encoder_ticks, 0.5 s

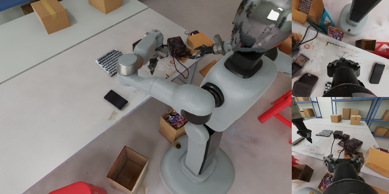R joints -109 41 54 125 47 -35 -6, 416 -338 129, 77 22 -60, 28 -96 0, 102. L joints -16 -76 70 -76 5 -3 78, 491 -27 81, 1 0 -100, -36 93 0, 1. Camera -152 625 1105, 42 -39 -82, -68 -74 0
813,2510,2660,3475,2586,1650,1980,102,1866,1187,2846,1178,2105,2018,2938,1

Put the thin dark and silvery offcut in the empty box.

813,2510,2660,3475,2586,1650,1980,102,1857,1196,2841,1164,2101,2019,2943,0
